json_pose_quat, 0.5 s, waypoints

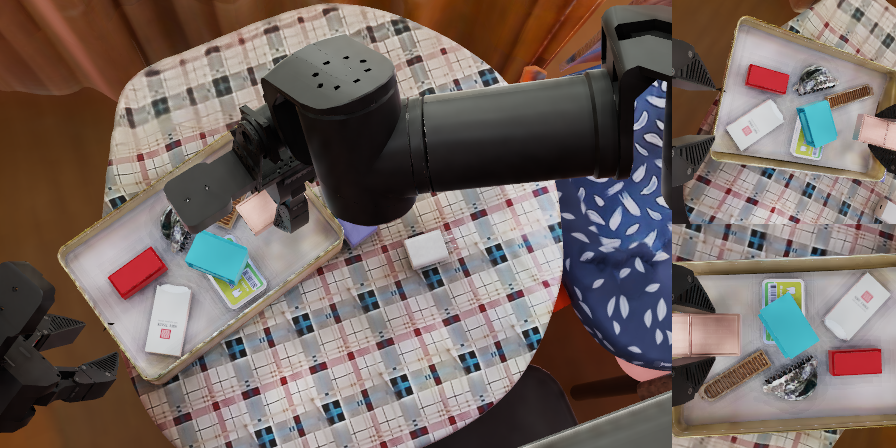R 421 34 92, 0 13 -99, 96 27 3, 41. L 320 269 136, 17 -30 -94, -87 -50 0, 44. Camera 155 52 970, 24 -8 -97, -34 -94 0
{"right": {"position": [0.421, 0.034, 0.092], "rotation": [0.039, -0.603, -0.796, -0.050], "gripper": 0.041}, "left": {"position": [0.320, 0.269, 0.136], "rotation": [0.088, 0.852, -0.493, 0.151], "gripper": 0.044}}

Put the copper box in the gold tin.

{"right": {"position": [0.422, 0.037, 0.051], "rotation": [0.032, -0.589, -0.807, -0.041], "gripper": 0.000}, "left": {"position": [0.319, 0.269, 0.136]}}
